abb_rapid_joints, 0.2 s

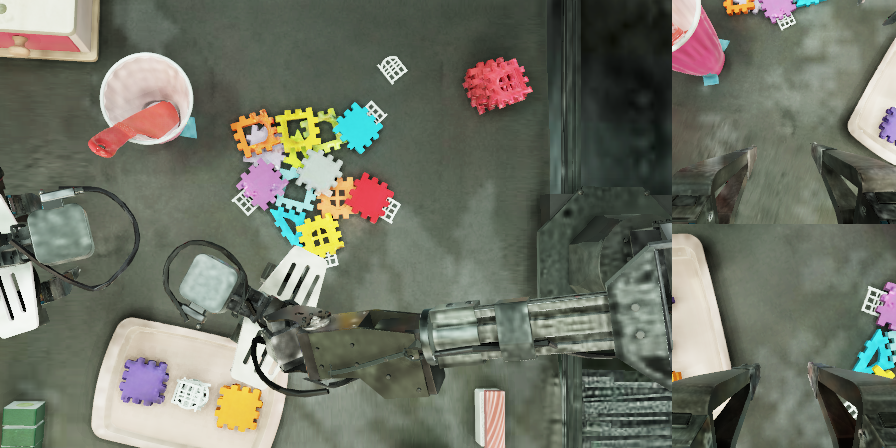R joints 9 20 12 -13 45 45, -44 -8 60, 12 26 -96, 90 -44 0, 39. L joints -2 -24 56 12 37 -28, 20 204 105, 11 -37 -92, -95 -30 1, 51. Camera 13 3 840, 4 -13 -99, 0 -99 13
T_ROB_R: MoveAbsJ [9.3,19.9,12.1,-13.3,45.1,44.6], vmax, fine, tool0;
T_ROB_R: g_MoveTo 38.6;
T_ROB_L: MoveAbsJ [-1.7,-24.2,56.0,12.0,36.5,-28.0], vmax, fine, tool0;
T_ROB_L: g_MoveTo 50.8;

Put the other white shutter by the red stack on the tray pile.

T_ROB_R: MoveAbsJ [5.9,16.4,17.2,-13.6,43.0,44.6], vmax, fine, tool0;
T_ROB_R: g_MoveTo 37.5;
